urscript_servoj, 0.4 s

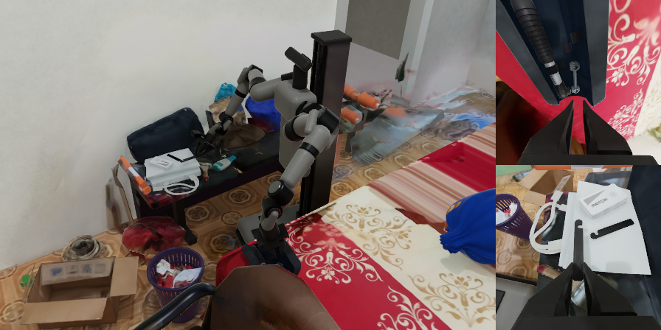R joints 16 91 -27 -99 68 -15 -9, 330 -456 102, 69 14 -71, 18 -98 -1, 16. L joints 14 131 -2 -95 18 -28 -66, 310 556 322, -26 12 -96, -95 13 27, 15. Camera 763 1490 1386, -29 -77 -56, -94 35 0
servoj([0.2766, 1.5919, -0.4746, -1.7216, 1.1812, -0.2582, -0.1508]) # right
rq_move(208) # right
servoj([0.2492, 2.2794, -0.0350, -1.6634, 0.3089, -0.4959, -1.1535]) # left
rq_move(214) # left

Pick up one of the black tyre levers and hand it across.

servoj([0.2686, 1.6247, -0.4895, -1.7474, 1.2061, -0.2856, -0.1359]) # right
rq_move(255) # right
servoj([0.2468, 2.2812, -0.0328, -1.6663, 0.3101, -0.4915, -1.1524]) # left
